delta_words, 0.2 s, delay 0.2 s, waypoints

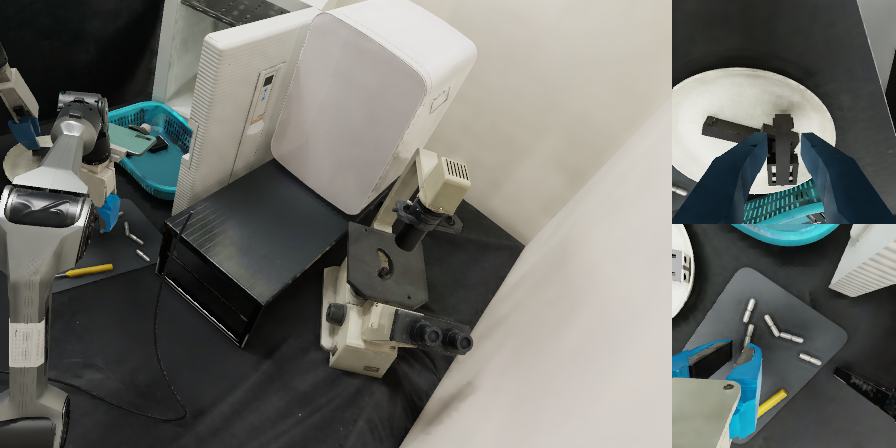R -208 844 710, 3 99 17, 97 0 -23, 18. L -396 813 874, 22 97 13, -34 -4 94, 27. Camera 879, 25 67 70, 94 -35 0

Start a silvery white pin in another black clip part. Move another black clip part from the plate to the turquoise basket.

R right 4 down 1 away 1 tipaway 1 cw 1 close 1 L down 5 tipaway 0 open 1
